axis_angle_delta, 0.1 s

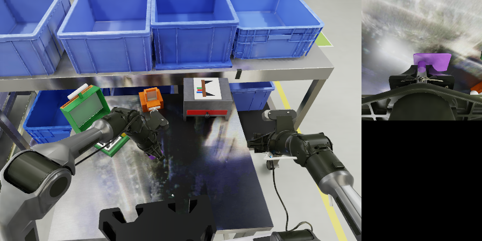R 266 -323 160, 64 -6 -77, 9 100 0, 64. L 354 15 58, 17 -29 -94, 86 50 0, 15. Camera -116 -6 739, 65 -9 -76, -14 -99 0

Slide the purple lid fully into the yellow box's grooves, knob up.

right position: 0.0 0.0 0.0; gripper: 6.4
left position: 5.3 2.3 1.8; rotation: -0.08 -0.11 0.99 13.4; gripper: 0.0
